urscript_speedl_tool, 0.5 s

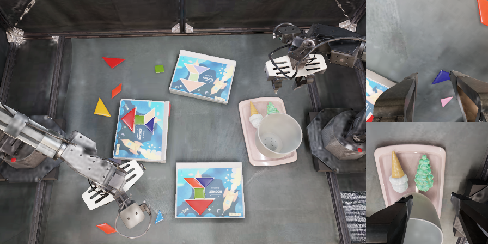R 294 774 414, 2 100 -2, 99 -2 12, 45. L -175 842 140, -7 100 2, -80 -5 -60, 40. Camera 918, 0 93 37, 100 0 0

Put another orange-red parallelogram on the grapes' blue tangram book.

speedl(in_tool([0.000, 0.000, 0.000, 0.00, 0.00, 0.00]), a=5) # right
rq_move(68) # right
speedl(in_tool([0.073, 0.121, 0.008, 0.03, 0.05, -0.45]), a=5) # left
rq_move(88) # left
